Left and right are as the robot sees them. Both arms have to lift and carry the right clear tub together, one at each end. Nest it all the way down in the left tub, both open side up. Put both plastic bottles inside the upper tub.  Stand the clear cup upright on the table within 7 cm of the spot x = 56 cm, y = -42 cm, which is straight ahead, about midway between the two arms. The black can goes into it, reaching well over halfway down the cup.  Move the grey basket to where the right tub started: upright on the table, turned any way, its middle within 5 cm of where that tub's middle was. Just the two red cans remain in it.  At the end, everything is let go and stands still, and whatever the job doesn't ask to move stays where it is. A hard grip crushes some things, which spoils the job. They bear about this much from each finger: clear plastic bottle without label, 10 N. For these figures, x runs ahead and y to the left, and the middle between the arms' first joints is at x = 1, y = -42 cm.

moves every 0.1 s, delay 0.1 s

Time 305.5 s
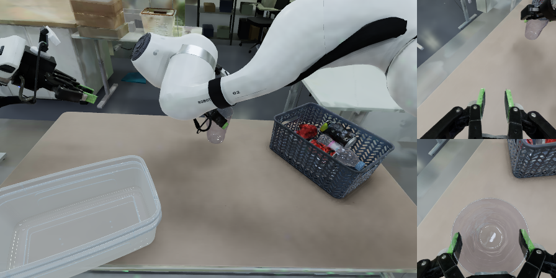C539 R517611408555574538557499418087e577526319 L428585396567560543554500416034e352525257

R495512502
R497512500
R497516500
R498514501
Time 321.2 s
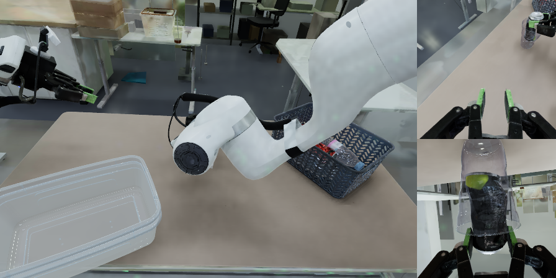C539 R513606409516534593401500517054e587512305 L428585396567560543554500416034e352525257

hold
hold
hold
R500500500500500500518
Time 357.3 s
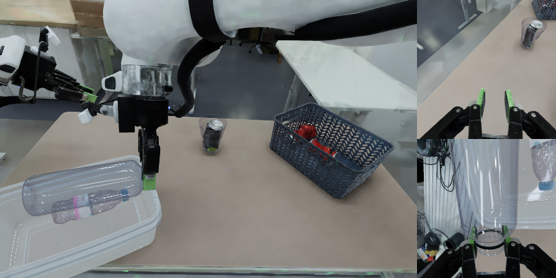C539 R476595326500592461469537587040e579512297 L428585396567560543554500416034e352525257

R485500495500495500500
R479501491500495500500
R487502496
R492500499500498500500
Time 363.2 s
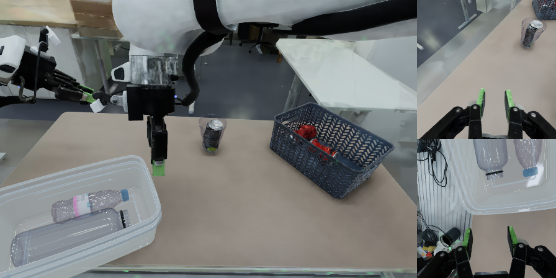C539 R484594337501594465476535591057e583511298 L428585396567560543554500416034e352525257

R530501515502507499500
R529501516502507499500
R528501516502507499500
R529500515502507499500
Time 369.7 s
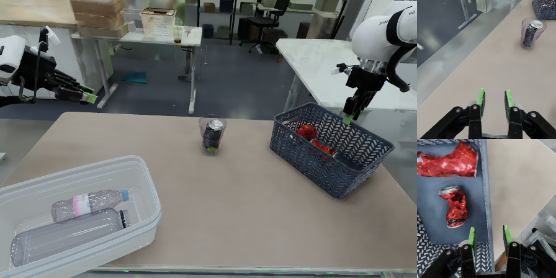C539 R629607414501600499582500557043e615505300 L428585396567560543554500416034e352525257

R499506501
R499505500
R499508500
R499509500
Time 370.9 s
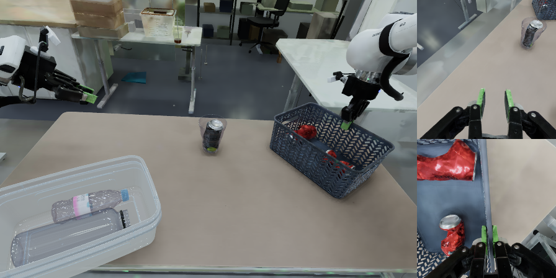C539 R629612414500600500582500557006e615506302 L428585396567560543554500416034e352525257

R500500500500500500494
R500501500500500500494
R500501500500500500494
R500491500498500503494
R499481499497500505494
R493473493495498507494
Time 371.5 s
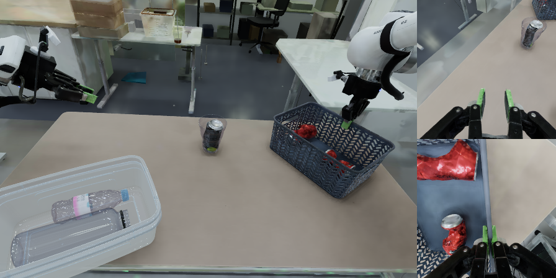C539 R629609414497600498582504557005e615506301 L428585396567560543554500416034e352525257

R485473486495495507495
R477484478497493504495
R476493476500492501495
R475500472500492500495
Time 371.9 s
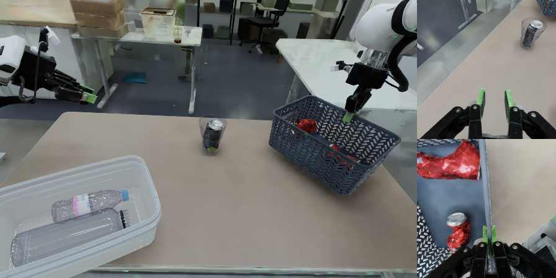C539 R621602406492599493576511564005e615504297 L428585396567560543554500416034e352525257

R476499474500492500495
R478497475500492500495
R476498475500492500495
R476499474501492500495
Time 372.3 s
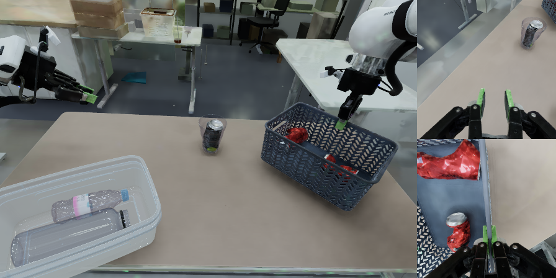C539 R610603396493599491568512572005e615501287 L428585396567560543554500416034e352525257

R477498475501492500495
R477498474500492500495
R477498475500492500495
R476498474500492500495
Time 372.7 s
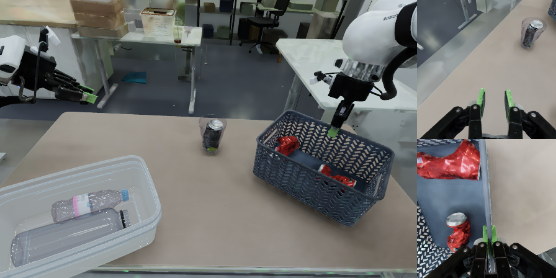C539 R600603386494599491559511580005e615500278 L428585396567560543554500416034e352525257

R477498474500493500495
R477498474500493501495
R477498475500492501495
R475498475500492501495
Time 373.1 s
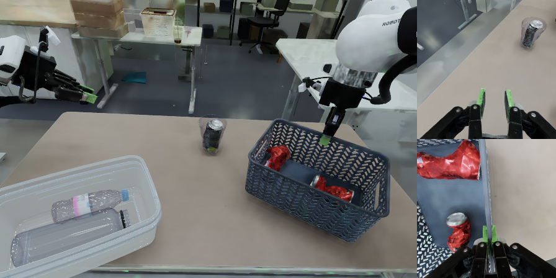C539 R588603374495599490548511587005e616500270 L428585396567560543554500416034e352525257

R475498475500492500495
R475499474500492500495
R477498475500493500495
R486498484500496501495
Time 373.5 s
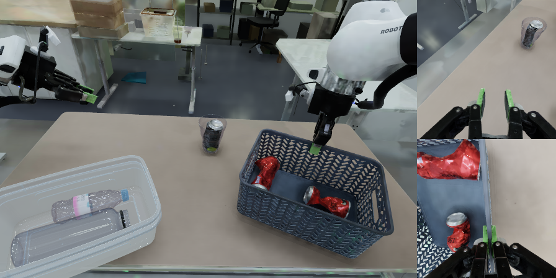C539 R578603365497599490538511592005e617500264 L428585396567560543554500416034e352525257

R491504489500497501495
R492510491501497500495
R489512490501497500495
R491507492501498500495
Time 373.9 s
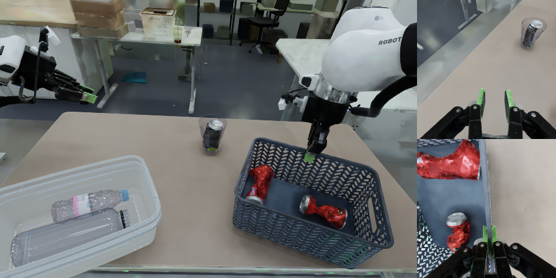C539 R575607361497600491534510593005e617500263 L428585396567560543554500416034e352525257

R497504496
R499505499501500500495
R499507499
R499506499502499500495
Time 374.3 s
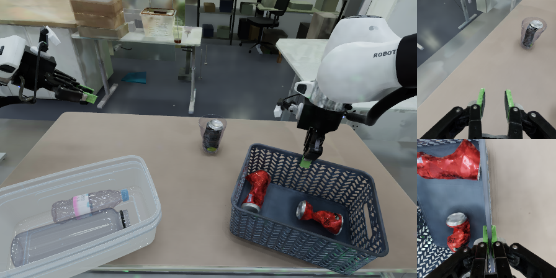C539 R574609361498600492534509594005e617500262 L428585396567560543554500416034e352525257

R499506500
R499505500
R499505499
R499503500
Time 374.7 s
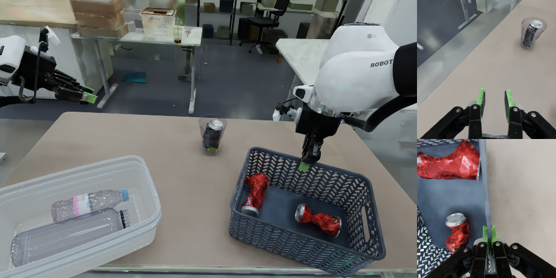C539 R574612361498600493533507594005e617500262 L428585396567560543554500416034e352525257

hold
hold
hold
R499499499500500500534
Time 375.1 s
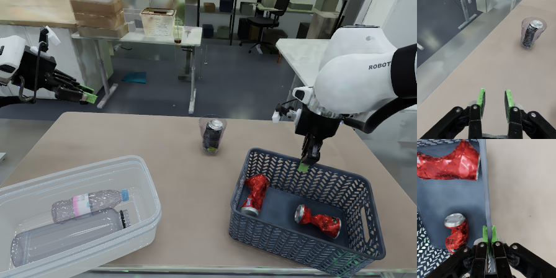C539 R574612361498600493533507594005e617500263 L428585396567560543554500416034e352525257

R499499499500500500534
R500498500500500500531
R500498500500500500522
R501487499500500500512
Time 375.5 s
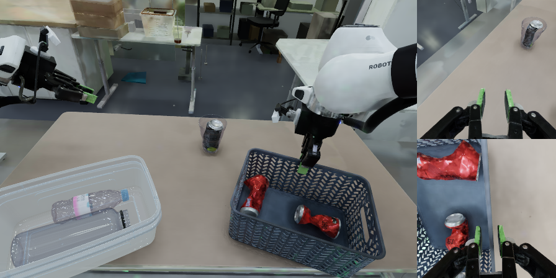C539 R574612361498600493533507594037e618501262 L428585396567560543554500416034e352525257

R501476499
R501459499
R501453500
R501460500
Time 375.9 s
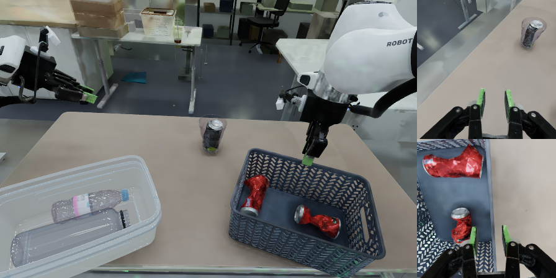C539 R573597360497600494533507594040e619501258 L428585396567560543554500416034e352525257

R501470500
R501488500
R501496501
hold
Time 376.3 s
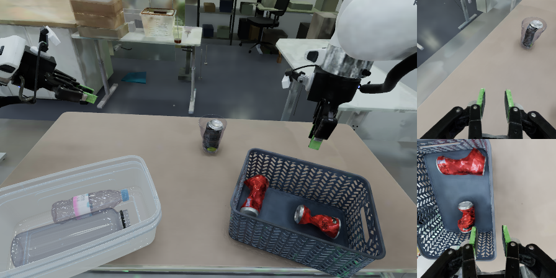C539 R574589360497600493533507594040e620502256 L428585396567560543554500416034e352525257

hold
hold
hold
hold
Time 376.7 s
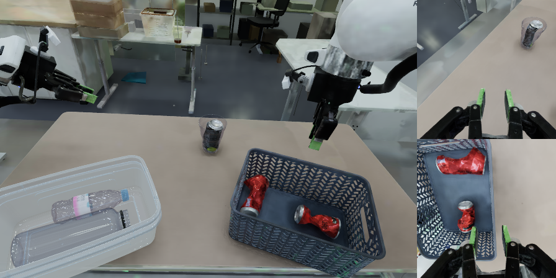C539 R574589360498600493533507594040e620502256 L428585396567560543554500416034e352525257

hold
hold
hold
hold
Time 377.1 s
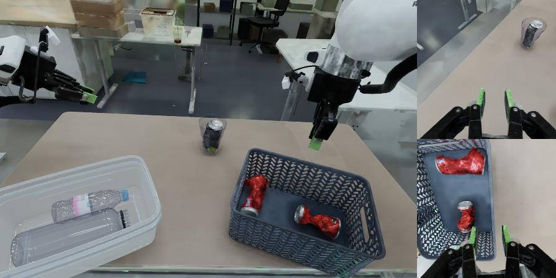C539 R574590361498600493533507594040e620502256 L428585396567560543554500416034e352525257

hold
hold
hold
hold
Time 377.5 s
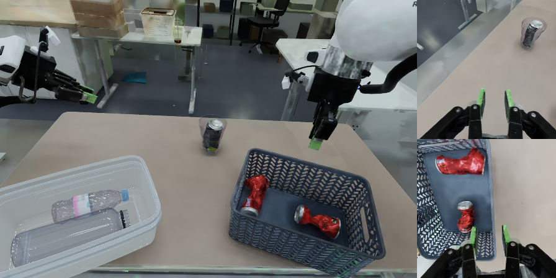C539 R574590361498600493533507594040e620502256 L428585396567560543554500416034e352525257

done
